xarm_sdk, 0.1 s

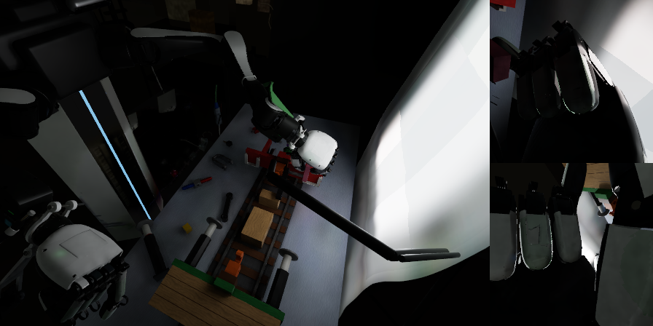R 356 -362 234, 19 0 -98, -97 -12 -19, 30, tips 40 96 67, 40 40 73, 23 74 8, 39 72 -5, 53 72 -17. L 569 191 147, 3 -17 -99, 100 9 2, 12, tips 32 -92 69, 31 -53 71, 20 -74 9, 32 -73 -5, 47 -73 -20. Camera 619 -317 679, -32 60 -73, 88 47 0
right.set_servo_cartesian([355.8, -361.6, 233.7, -168.9, -1.6, -83.0])
right.set_gripper_position(269)
right.move_thumb(39.5, 95.5, 67.4)
right.move_index(39.9, 40.5, 73.1)
right.move_middle(23.3, 73.7, 8.2)
right.move_ring(38.7, 71.8, -4.9)
right.move_little(52.8, 72.4, -16.7)
left.set_servo_cartesian([569.1, 190.7, 146.7, 178.9, 9.8, 94.8])
left.set_gripper_position(110)
left.move_thumb(31.6, -92.3, 69.1)
left.move_index(30.8, -52.7, 71.3)
left.move_middle(19.5, -73.9, 8.9)
left.move_ring(32.1, -72.9, -4.8)
left.move_little(47.3, -72.7, -19.9)

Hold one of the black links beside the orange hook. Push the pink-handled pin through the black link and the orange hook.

right.set_gripper_position(327)
right.move_thumb(39.5, 94.6, 67.2)
right.move_index(39.9, 40.6, 73.1)
right.move_ring(38.6, 71.8, -5.0)
left.set_servo_cartesian([568.8, 190.7, 146.7, 178.9, 9.8, 94.8])
left.set_gripper_position(0)
left.move_thumb(31.7, -92.5, 69.2)
left.move_index(30.8, -52.6, 71.3)
